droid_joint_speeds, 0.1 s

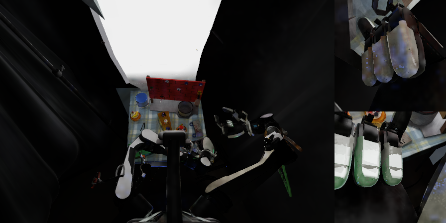R joints -73 -42 89 -68 90 -162, 411 -266 224, 86 50 -12, 47 -66 59, 43, tips 49 112 70, 59 51 82, 27 85 -5, 45 78 -12, 57 81 -32. L joints 21 -131 59 74 85 8, 249 -148 37, -16 12 -98, 80 -57 -20, 64, tips 34 -118 75, 39 -31 84, 18 -76 6, 34 -76 -8, 48 -75 -21. Camera -30 3 1076, 47 2 -88, 1 -100 -1

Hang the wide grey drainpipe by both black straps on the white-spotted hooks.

[0.00, 0.00, 0.00, 0.00, 0.00, 0.00, 0.51, 0.000, 0.000, 0.000, 0.000, 0.000, 0.000, 0.000, 0.000, 0.000, 0.000, 0.000, 0.000, 0.000, 0.000, 0.000, 0.02, 0.00, 0.01, 0.03, 0.00, 0.00, 0.72, 0.005, 0.028, -0.002, 0.004, -0.033, -0.006, 0.000, 0.000, 0.000, 0.000, 0.000, 0.000, 0.000, 0.000, 0.000]
